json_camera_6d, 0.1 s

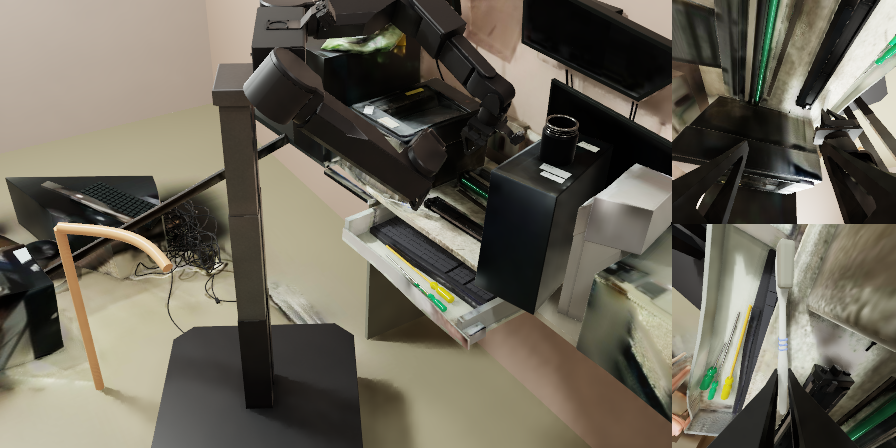R 222 -51 2069, 5 79 62, 54 -54 64, 10. L 375 -214 1982, -19 62 76, -62 52 -59, 84. Base. Camera 1154, 0 -83 -56
{"right": {"position": [0.222, -0.051, 2.069], "rotation": [-0.837, -0.305, 0.454, 0.545, -0.538, 0.643], "gripper": 0.010}, "left": {"position": [0.375, -0.214, 1.982], "rotation": [0.763, 0.581, -0.285, -0.617, 0.522, -0.588], "gripper": 0.084}, "base": [0.000, 0.000, 0.000]}

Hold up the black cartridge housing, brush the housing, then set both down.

{"right": {"position": [0.224, -0.054, 2.063], "rotation": [-0.836, -0.297, 0.462, 0.545, -0.544, 0.638], "gripper": 0.000}, "left": {"position": [0.375, -0.214, 1.982], "rotation": [0.762, 0.581, -0.286, -0.618, 0.521, -0.589], "gripper": 0.084}, "base": [0.000, 0.000, 0.000]}
